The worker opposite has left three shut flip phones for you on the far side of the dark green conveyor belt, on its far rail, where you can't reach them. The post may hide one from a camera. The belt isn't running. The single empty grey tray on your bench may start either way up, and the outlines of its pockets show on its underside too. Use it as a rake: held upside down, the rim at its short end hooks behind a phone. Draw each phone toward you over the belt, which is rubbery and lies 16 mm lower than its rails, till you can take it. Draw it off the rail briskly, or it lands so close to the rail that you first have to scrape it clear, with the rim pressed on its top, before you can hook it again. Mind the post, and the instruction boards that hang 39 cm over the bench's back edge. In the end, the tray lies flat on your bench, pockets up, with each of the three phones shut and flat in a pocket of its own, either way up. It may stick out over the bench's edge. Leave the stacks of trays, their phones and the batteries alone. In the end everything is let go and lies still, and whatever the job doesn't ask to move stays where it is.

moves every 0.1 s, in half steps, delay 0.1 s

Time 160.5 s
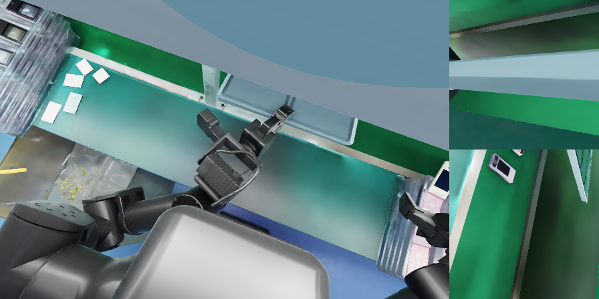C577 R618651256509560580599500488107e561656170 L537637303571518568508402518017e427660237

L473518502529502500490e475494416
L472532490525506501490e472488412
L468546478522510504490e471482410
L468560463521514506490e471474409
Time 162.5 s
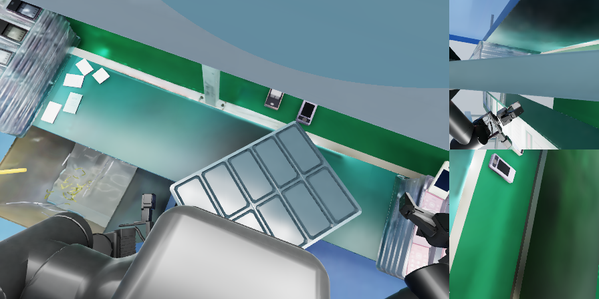C577 R618651256509560580599500488107e561656170 L488678230600502510501401511017e404622175

L491502490e500490494
hold
hold
hold
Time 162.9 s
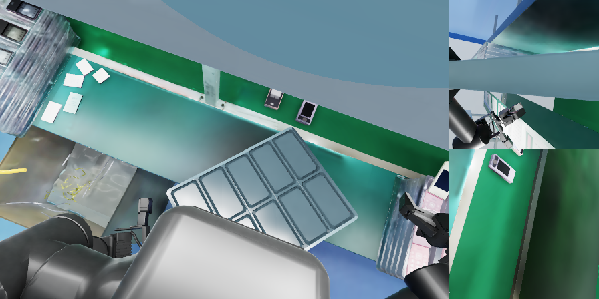C577 R618651256509560580599500488107e561656170 L486678228599503510502401514017e404620173

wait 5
L492502502e498498501
L473506508497498503490e494494500
L448510513494494508490e489486499
L420514518493490512490e482476497
L396512522494488514490e478468496
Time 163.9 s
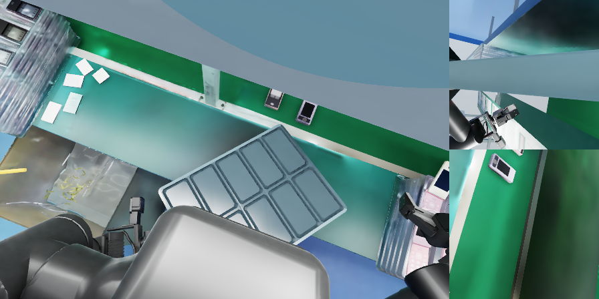C577 R618651256509560580599500488107e561656170 L477679231599507515504402518017e402617173

L376506526492486517490e474464497
L361496531492482517490e474458497
L349482532495480518490e472452498
L345466533496482520490e472446498
